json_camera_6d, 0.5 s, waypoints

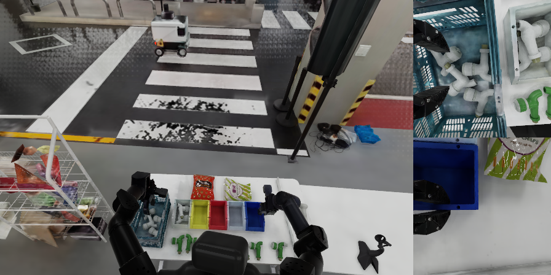R 370 505 1357, 0 56 83, 100 4 -2, 10. L -365 464 1319, -5 84 55, -17 53 -83, 67. Camera 1386, 1 -70 -72
{"right": {"position": [0.370, 0.505, 1.357], "rotation": [0.049, -0.827, 0.560, 0.999, 0.043, -0.023], "gripper": 0.010}, "left": {"position": [-0.365, 0.464, 1.319], "rotation": [0.985, 0.135, -0.111, -0.167, 0.532, -0.830], "gripper": 0.067}}

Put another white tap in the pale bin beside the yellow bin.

{"right": {"position": [0.370, 0.505, 1.357], "rotation": [0.048, -0.827, 0.560, 0.999, 0.042, -0.023], "gripper": 0.000}, "left": {"position": [-0.328, 0.527, 1.352], "rotation": [0.991, 0.105, -0.086, -0.130, 0.551, -0.824], "gripper": 0.061}}
